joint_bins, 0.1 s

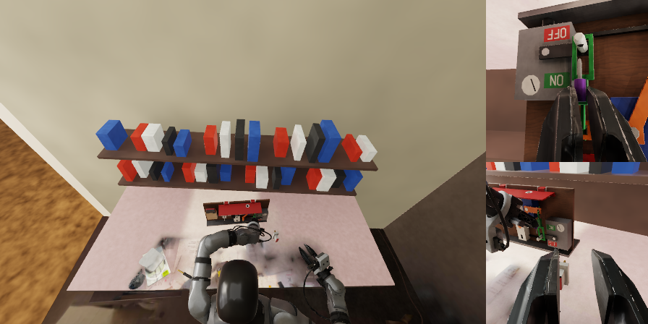R joints 47 -68 -32 -16 79 -18 42, 236 -267 183, 85 53 -4, 53 -85 -1, 23. L joints -112 21 -102 13 38 1 -56, 394 -57 107, 76 -10 -64, 13 99 0, 9. Camera -69 12 1021, 70 1 -72, 4 -100 3

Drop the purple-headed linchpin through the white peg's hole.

128 128 128 128 128 128 128 78 128 128 128 128 128 128 128 0
